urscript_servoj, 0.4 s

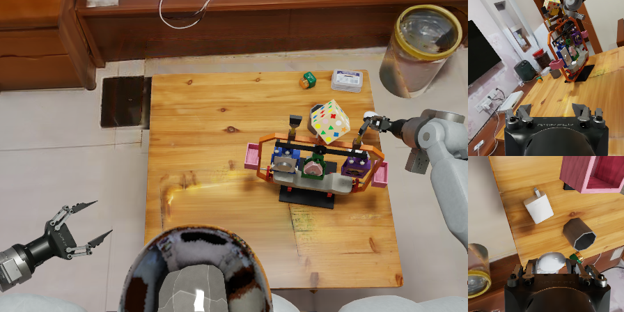R joints -37 33 -7 77 -94 44 -5, 613 -403 134, 59 27 -77, 3 94 35, 47. L joints 82 19 28 -116 -12 -47 -31, 307 260 244, 60 -74 -31, -77 -43 -48, 72. Camera -64 -32 1318, 44 0 -90, 0 -100 0
servoj([-0.6380, 0.5800, -0.1151, 1.3399, -1.6323, 0.7714, -0.0921]) # right
rq_move(136) # right
servoj([1.4391, 0.3282, 0.4920, -2.0294, -0.2034, -0.8129, -0.5420]) # left
rq_move(76) # left

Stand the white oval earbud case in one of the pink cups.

servoj([-0.4927, 0.5019, -0.2264, 1.3897, -1.0510, 0.8109, -0.5265]) # right
rq_move(246) # right
rq_move(73) # left
